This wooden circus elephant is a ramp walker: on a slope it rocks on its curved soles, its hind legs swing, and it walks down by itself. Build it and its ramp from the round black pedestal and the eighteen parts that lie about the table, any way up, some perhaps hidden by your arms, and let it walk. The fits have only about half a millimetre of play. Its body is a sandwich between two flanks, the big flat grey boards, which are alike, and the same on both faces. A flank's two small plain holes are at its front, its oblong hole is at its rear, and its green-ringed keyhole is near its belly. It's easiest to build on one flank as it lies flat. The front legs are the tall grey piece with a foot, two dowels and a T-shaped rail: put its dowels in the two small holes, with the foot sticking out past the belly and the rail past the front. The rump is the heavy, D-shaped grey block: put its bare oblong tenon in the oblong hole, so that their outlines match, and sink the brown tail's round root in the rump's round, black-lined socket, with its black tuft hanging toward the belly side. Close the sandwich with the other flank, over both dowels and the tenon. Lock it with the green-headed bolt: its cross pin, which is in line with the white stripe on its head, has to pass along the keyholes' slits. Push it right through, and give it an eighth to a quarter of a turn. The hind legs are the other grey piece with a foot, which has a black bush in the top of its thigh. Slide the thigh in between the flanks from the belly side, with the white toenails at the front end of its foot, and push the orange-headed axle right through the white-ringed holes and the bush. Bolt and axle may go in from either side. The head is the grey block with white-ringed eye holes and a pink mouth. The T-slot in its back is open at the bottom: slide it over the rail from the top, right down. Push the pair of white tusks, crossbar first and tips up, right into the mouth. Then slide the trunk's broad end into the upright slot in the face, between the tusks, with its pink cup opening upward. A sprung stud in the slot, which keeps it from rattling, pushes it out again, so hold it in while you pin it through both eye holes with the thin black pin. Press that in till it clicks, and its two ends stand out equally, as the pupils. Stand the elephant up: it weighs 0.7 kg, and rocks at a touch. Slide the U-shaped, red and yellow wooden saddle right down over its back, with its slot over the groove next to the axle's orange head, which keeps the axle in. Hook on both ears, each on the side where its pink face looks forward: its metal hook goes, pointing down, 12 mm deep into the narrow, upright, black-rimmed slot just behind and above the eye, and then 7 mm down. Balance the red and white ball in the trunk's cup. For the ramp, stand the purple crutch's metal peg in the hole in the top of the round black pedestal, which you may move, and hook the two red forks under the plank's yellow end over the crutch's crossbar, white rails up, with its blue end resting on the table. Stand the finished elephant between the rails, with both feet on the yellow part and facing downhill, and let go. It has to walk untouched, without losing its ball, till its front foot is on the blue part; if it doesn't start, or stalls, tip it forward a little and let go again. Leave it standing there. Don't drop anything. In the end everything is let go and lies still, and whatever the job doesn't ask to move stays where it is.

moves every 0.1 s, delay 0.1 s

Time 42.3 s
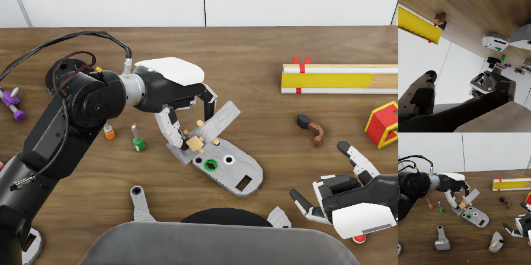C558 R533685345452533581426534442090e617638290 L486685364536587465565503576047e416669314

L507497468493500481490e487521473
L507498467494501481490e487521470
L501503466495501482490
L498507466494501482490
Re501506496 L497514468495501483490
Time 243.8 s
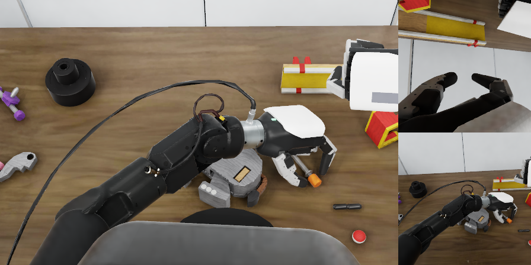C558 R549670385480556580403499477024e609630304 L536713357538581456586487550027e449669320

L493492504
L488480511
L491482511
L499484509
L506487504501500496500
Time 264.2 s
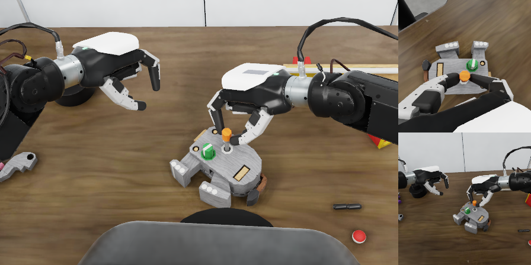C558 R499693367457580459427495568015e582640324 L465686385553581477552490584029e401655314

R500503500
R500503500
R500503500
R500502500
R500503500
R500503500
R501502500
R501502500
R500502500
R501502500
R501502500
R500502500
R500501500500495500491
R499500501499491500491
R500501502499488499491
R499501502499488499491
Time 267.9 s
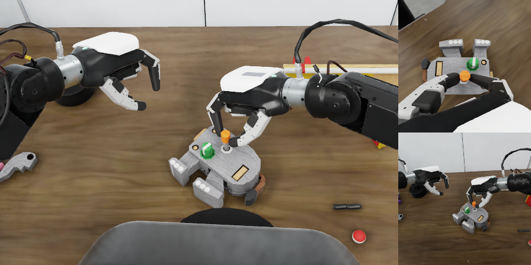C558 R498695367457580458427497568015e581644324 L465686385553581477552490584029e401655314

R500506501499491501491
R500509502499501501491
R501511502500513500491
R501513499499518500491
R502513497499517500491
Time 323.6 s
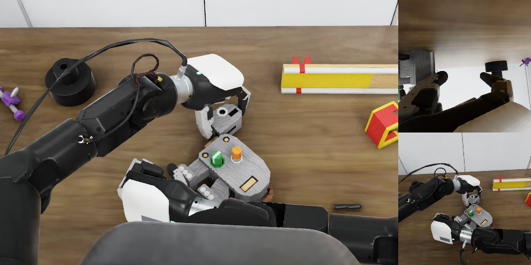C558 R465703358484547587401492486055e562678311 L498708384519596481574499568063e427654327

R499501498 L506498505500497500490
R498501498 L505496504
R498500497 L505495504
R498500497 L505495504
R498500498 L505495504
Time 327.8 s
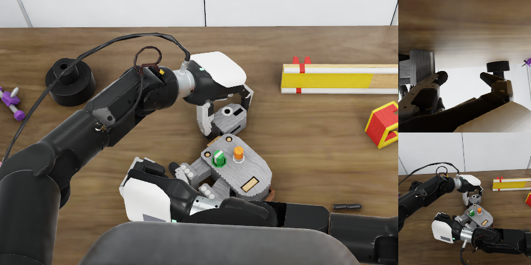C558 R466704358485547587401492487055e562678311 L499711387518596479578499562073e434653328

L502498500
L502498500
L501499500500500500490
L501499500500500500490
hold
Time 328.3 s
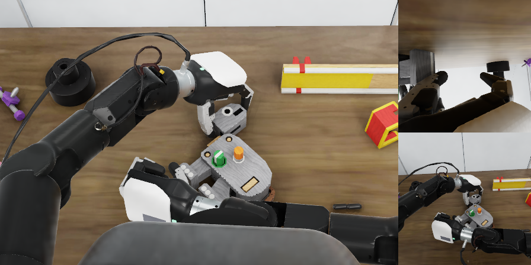C558 R466704358485547587401492487055e562678311 L499711388518596479578499562063e434653328

hold
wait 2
L500500500500500500486
L500500500500500500486
L500500500500500500489
L500500500500500500489
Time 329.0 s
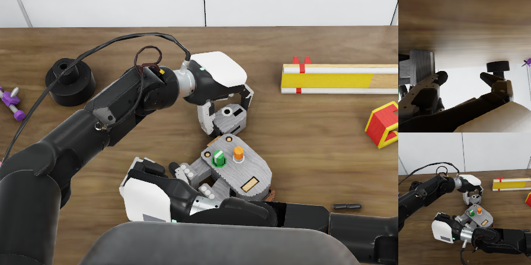C558 R466704358485547587401492487055e562678311 L499711388518596479578499562063e434653329

L500500500500500500489
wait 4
L501497497499499500490
L501494494497499500490
L501496495
L498498500
L498499501
L498499501
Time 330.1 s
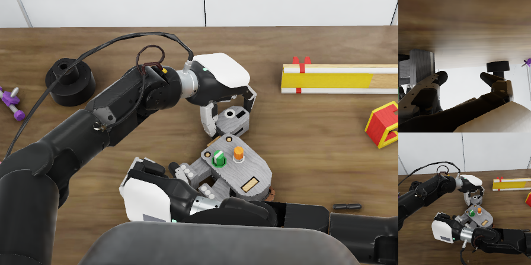C558 R466704358485547587401492487055e562678311 L500710385518595477578500562063e434653329

L498499501
L498499502
L498500501
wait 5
L498500500
L496500500501499500490
L496501499
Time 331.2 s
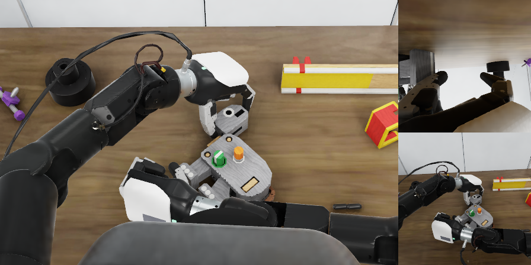C558 R466704358484547587401492487055e562678311 L499709386519596477577500563063e433653328

L497503498
L498500498
L498496499
L498499498
L498503498
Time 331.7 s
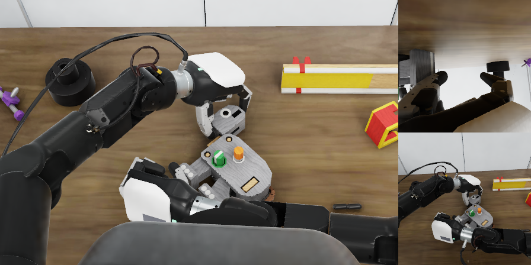C558 R465704358484547587401492486055e562678311 L498709385519596478577499564063e431653328

L497502497e496497500
L497500496
L496501497
L498502499
L498502499
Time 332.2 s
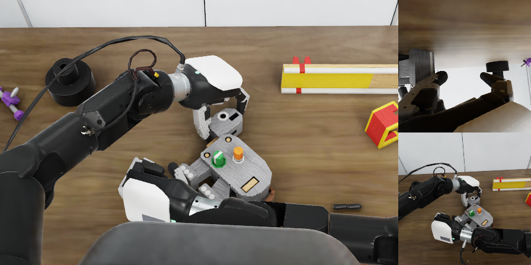C558 R465704358484547587401492486055e562678311 L497709384519596477577500564063e429653328

L498500498
L498500499
hold
hold
hold
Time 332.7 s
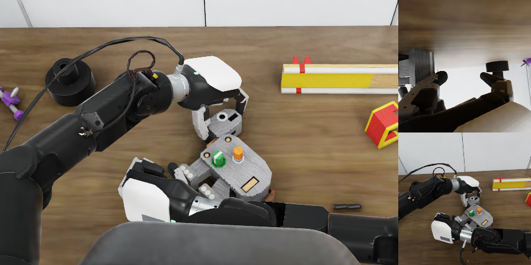C558 R465704358484547587401492486055e562678311 L497709384519596477577500564063e428653327

L498499499499500502490
L496498498499500504490
L494498496501500501490
L494498496503500497490
L493499495504499495490
L492499494504499495490
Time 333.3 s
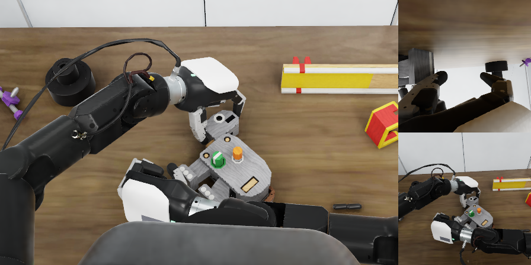C558 R465704358483547587401492485055e561678311 L495709382520596480577497564063e425653327

R502500501 L493499493501500499490
R502500501 L493500493497501503490
R503501503 L493502493495501505490
R504502504 L493502492495501506490
R504502504 L496501495497501504490
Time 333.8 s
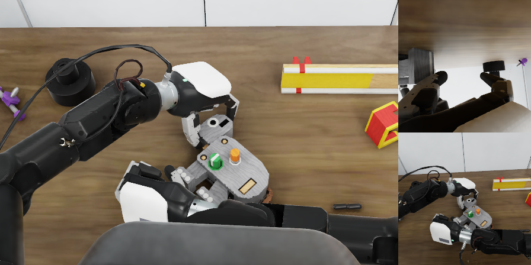C558 R464703357482547586402492485055e561678311 L492709380518596477576501565063e420653325

R503502502 L496500496501501500490
R502501502 L493500495503500497490
R502502502 L493500495502500498490
L495501498
L497501500
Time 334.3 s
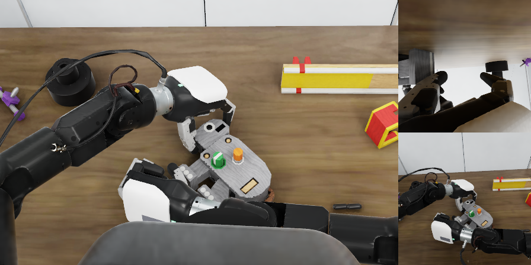C558 R465703358484547587401492486055e562678311 L490709378520596479577498564063e418654324

L498500500
L498500500
L498500500
L498500501
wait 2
L499500500500500500527
L499500500500500500527
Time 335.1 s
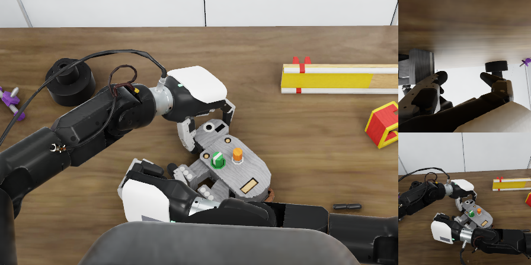C558 R465704358484547587401492486055e562678311 L490709378520596479577498564064e418654324

L499500500501500500514
R499498498 L503501499501500499505
R499498498 L503501499
R499499498 L503501499
R499499499
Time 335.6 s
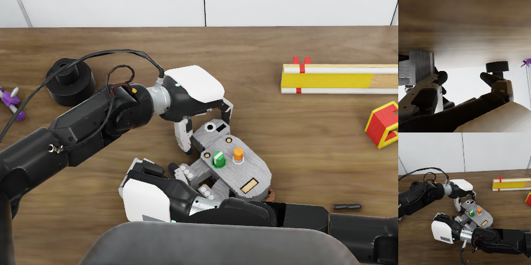C558 R465704358484547587401492486055e562678311 L489709378519596480576498564075e417653324

L498487503
L496473506
L496477506
L498486506
L500496501
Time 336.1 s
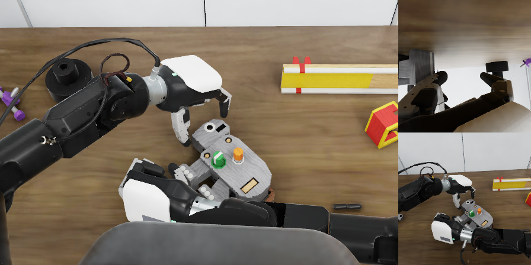C558 R465704358484547587401492486055e562678311 L488702380520596481576497565075e416650325

hold
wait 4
R494488493
R489477486500501501500
R503468486496504508473
R517465486492507514473
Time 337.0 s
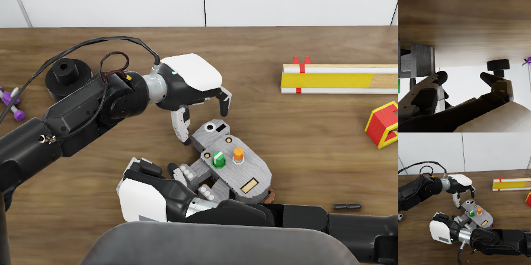C558 R465700356486548587401492489051e562678311 L489702380520596480576497564075e416650325

R532473491490510515489
R536482492489510515500
R536488491489510515500
R536489491489511515500
R536491491489511515500e521522460
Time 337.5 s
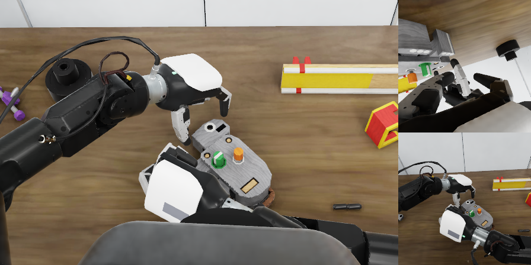C558 R478688352486557581406467507031e572682302 L489702380520596480576497564075e416650325

R536492491489510515500e518523455
R537495490488510515500
R537495490488511515500
R537494491489511515500e511517455
R536495492489511515500e507518451
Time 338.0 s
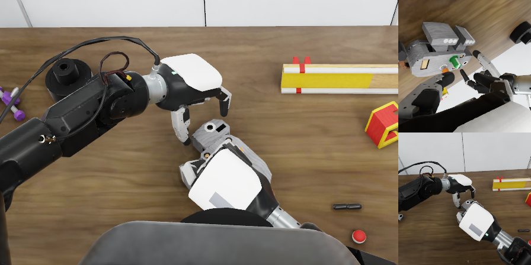C558 R495685347484567573420448530031e581689285 L489702380520596480576497564075e416650325

R537498491489511515500
R537498491489511515500
R537498492490511515500e503510455
R537498492490511515500e498511453
R537500491489511515500
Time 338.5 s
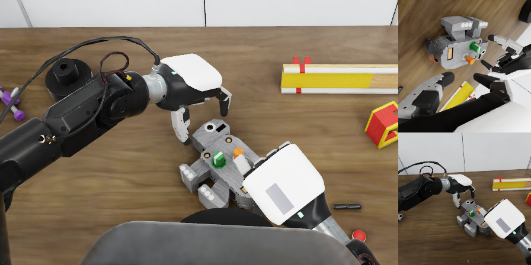C558 R513684343477575562444437554031e583695264 L489702380520596480576497564075e416650325

R537500491490511515500
R538500492490512515500e496504460
R538501493490512514500e491505460
R537503492490512514500
R537504492490511514500
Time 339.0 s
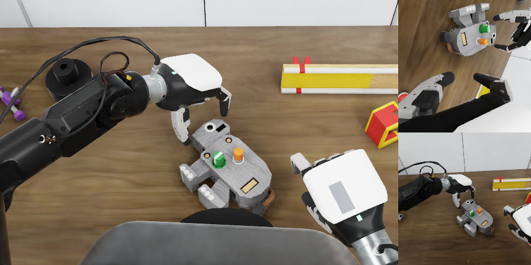C558 R529684338467577554471437572031e582696247 L489702380520596480576497564075e416650325

R538505492490511514500e492501469
R539504493490512513500e487502471
R539505493490513514500
R538506493490512514500
R539508493489512513500e489501480
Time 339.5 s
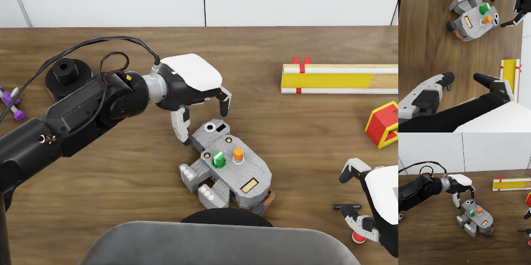C558 R545686334456576548501447585031e579696236 L489702380520596480576497564075e416650325

R539509492489512513500e485503483
R539508493490512514500
R539510493490512514500
R540513493489512513500e489502492
R540514492489512513500e485505496
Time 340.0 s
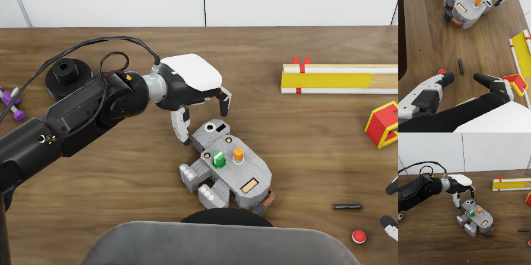C558 R562690330446572543526466590031e577696230 L489702380520596480576497564075e416650325

R539514494490512514500
R539515494490512514500
R536517494490511513500e492504503
R531516494492509510500e487507506
R523512497494508509500
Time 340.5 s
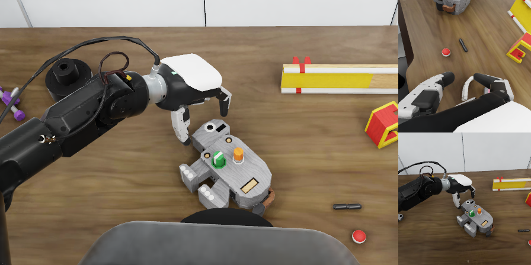C558 R578698326437566541547489588031e573697230 L489702380520596480576497564075e416650325

R514507499497505506500
R507508501498503504500e485507510
R503511502498502503500e479510513
R501510503499502504500
R501508503499502503500
